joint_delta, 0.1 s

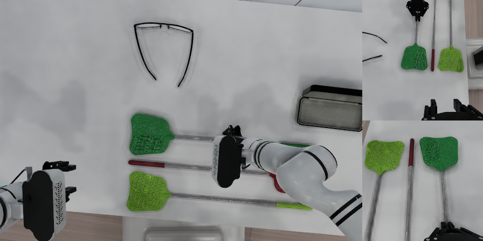R joints 57 94 -151 -53 -83 -47 121, 359 -89 15, 3 34 -94, 100 -7 0, 5. L joints -34 -70 106 98 97 91 -130, 299 239 193, 0 -21 -98, -100 0 0, 39. Camera 454 -5 860, -5 2 -100, 1 -100 -2

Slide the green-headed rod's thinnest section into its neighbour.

R501503502507505494494513 L500500500500500500500501
